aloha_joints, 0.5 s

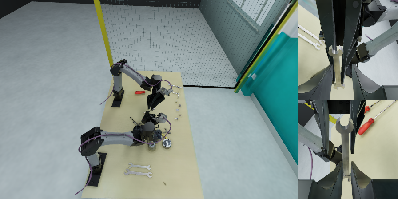R joints 24 98 63 32 -65 45, 314 4 257, 2 100 -1, 69 -2 -73, 10. L joints -18 99 70 27 71 -46, 333 22 284, 1 -100 -1, -68 -1 74, 24. Camera 371 -534 1057, -6 63 -77, 100 10 1
[-0.316, 1.720, 1.224, 0.467, 1.243, -0.801, 0.28, 0.413, 1.704, 1.105, 0.563, -1.142, 0.777, 0.11]

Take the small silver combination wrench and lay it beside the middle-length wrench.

[-0.197, 1.665, 1.174, 0.335, 1.204, -0.715, 0.60, 0.334, 1.592, 1.156, 0.325, -1.110, 0.721, 0.00]
